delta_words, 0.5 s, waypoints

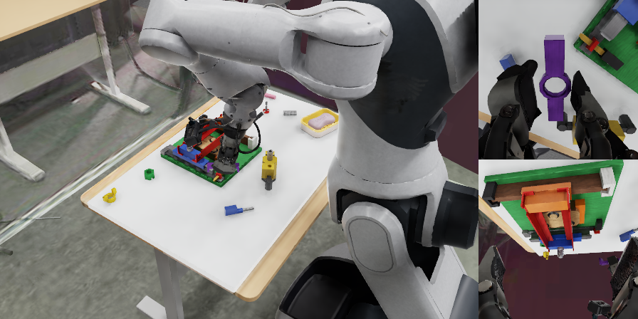R 18 718 1194, -25 93 -28, 73 -1 -68, 108. L -41 773 908, -26 97 0, 0 0 100, 30. Camera 883, 0 64 77, 100 0 0

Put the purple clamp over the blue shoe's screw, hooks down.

R open 1 L left 66 up 30 away 74 cw 24 tipleft 1 close 30
